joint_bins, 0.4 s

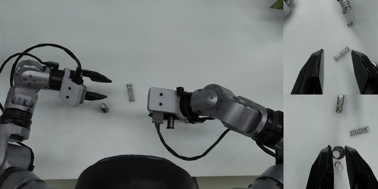R joints -51 -57 41 -36 49 56 31, 211 -20 117, 4 66 -75, 100 -6 -1, 16. L joints -38 52 -25 25 -23 -40 -81, 266 98 117, -4 -89 -46, -82 29 -49, 36. Camera 99 7 718, 24 0 -97, 0 -100 0

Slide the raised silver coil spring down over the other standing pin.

128 128 128 128 128 128 128 0 89 137 88 130 150 119 130 116
